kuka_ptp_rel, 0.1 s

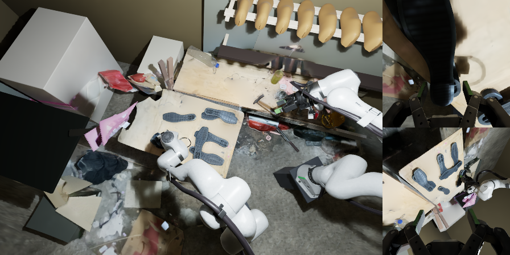R joints 24 -21 -20 -133 42 119 146, 477 -137 392, 13 70 -71, -41 69 60, 86. L joints 10 27 6 -117 3 139 4, 546 475 43, -11 6 -99, 18 -98 -8, 70. Camera 380 416 1349, 20 -10 -98, -43 -90 0

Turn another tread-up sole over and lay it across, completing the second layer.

R: GRIP(85.1)
L: PTP_REL {A1 0.11, A2 0.01, A3 -0.07, A4 -0.06, A5 -0.19, A6 0.18, A7 0.15}
